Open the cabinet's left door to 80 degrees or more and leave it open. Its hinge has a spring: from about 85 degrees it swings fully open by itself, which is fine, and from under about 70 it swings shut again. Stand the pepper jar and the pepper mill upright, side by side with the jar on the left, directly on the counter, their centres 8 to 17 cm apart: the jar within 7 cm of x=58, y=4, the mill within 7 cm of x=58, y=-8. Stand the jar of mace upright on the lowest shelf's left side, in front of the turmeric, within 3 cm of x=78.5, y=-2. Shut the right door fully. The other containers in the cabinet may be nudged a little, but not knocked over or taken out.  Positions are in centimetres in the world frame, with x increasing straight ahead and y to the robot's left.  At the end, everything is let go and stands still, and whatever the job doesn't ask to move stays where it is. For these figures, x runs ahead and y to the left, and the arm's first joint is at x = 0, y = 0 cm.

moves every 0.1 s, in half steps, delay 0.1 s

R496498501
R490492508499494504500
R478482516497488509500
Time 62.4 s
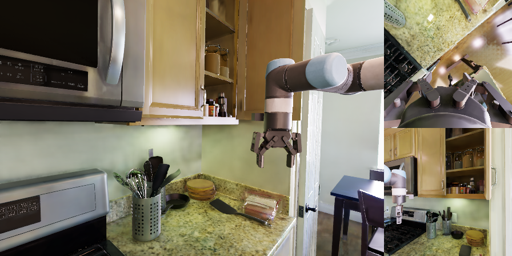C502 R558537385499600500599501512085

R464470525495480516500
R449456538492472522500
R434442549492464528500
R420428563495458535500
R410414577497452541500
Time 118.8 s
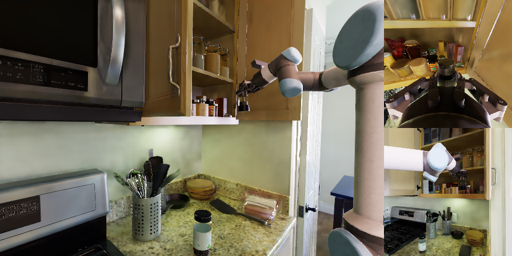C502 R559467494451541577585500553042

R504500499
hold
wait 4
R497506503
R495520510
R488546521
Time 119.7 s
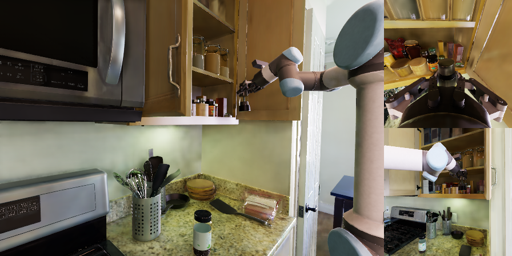C502 R559467494451541577585500553042

R479578532500498500490
R470612544
R460646549501496502490
R452676552501494502490
R443706549501494502490
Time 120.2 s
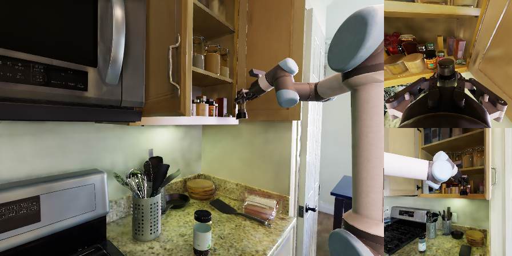C502 R557478499451540577584500554042

R435732539501492502490
R428752524501492502490
R442700511501494502490
R439710495501494502490
R435720477501494502490
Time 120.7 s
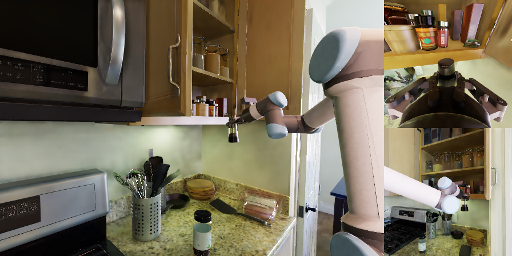C502 R547513504448539576582500557042

R428744457501492504490
R442698460501494502490
R440706440501494502490
R439708419501494502490
R437722395501492504490
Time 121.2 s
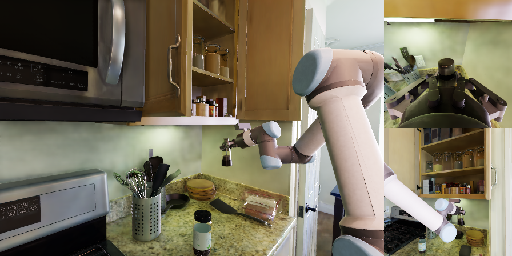C502 R538544498445537574580500560042

R451676411499494503490
R454674393499494504490
R457666379499494503490
R457668360501492504490
R460664344501492504490
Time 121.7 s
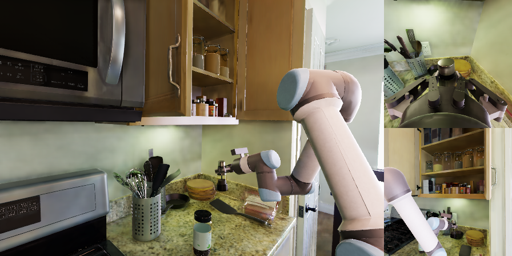C502 R532569484442536573578501562042

R464650337501492504490
R471630339501494502490
R478610347501494502490
R483588360
R487570380501496502490
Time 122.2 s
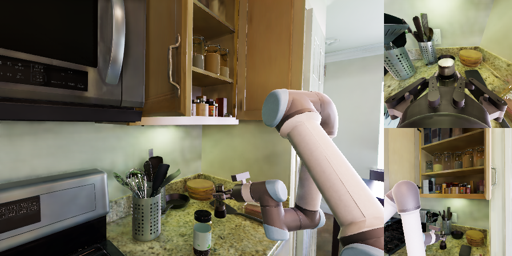C502 R527591459439535571576501565042

R490552402
R493538429
R495526453
R497516472
R497512484
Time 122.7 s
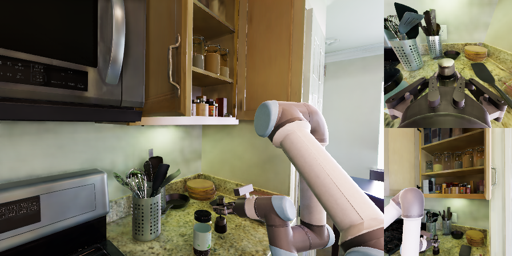C502 R526597448438534571575501566042

R499508492
R498506494
R499506496
R499506496
R499504498
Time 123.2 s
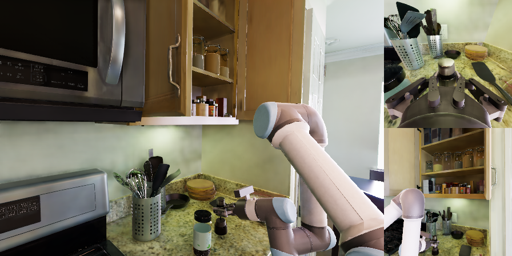C502 R526597447438534570575501566042

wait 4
R500502500
R500506500
R500508500
R500508500
R499508503
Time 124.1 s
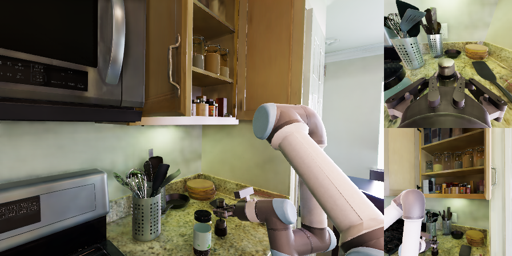C502 R526599447438534570575502566042

R499508503
R499506503
R499506503
R499506503
R501506502
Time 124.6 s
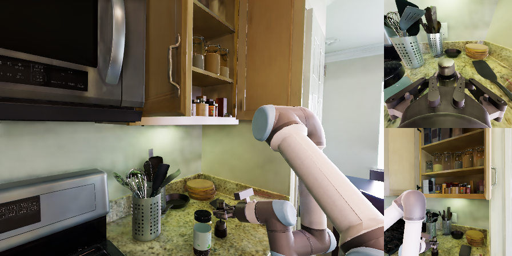C502 R526600446438534570575502566042

R501506502
R501506502
R501506502
R499508503
R499508503
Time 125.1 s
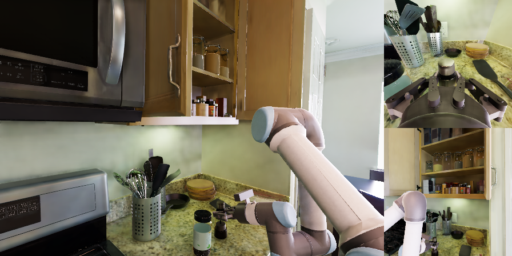C502 R526601446438534570575502566042

R499506503
R501502502
R501500502
hold
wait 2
R501500502500498500524
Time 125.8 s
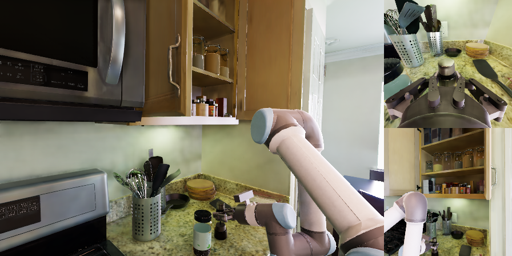C502 R525602446438534570575502566042

R501500502500498500524
R501500502500498500524
R501500502500500500524
R501500502500500500518
hold
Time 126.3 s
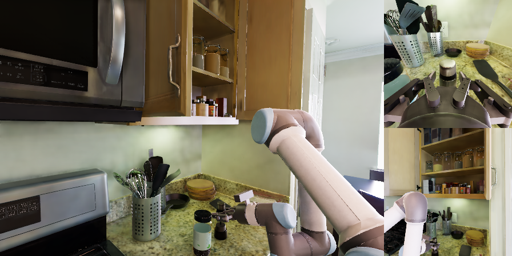C502 R525602447437534570575502567064

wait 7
R503492495
R508482491
R511472488
R512464485
R512460485
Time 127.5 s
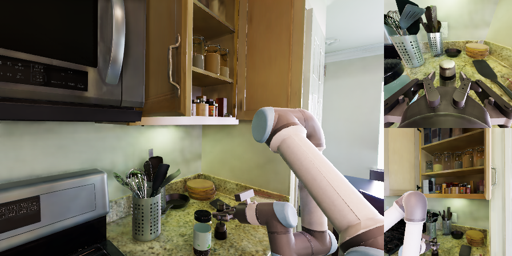C502 R526600446437534570575502566066

R512458485
R512456485
R510456486
R511454488
R509454489
